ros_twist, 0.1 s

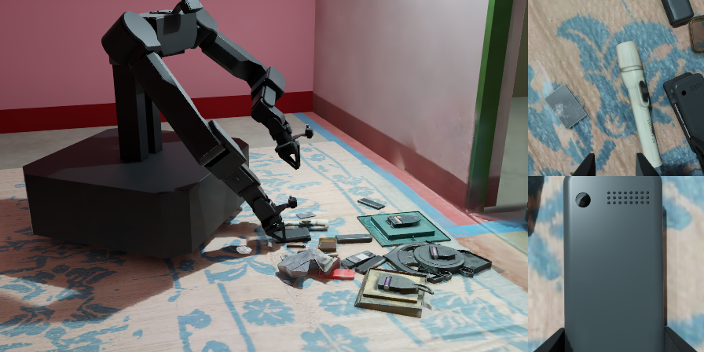R 390 26 26, 37 36 -86, 49 -86 -15, 51. L 396 170 225, 44 6 -89, 11 -99 -1, 22. Camera 952 -1662 883, -33 88 -34, 94 35 0

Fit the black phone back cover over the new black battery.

right_twist: {linear: {x: -0.001, y: 0.011, z: -0.005}, angular: {x: 0.00, y: 0.00, z: 0.00}}
right_gripper: {position: 0.041}
left_twist: {linear: {x: 0.000, y: 0.000, z: 0.000}, angular: {x: 0.00, y: 0.00, z: 0.00}}
left_gripper: {position: 0.022}
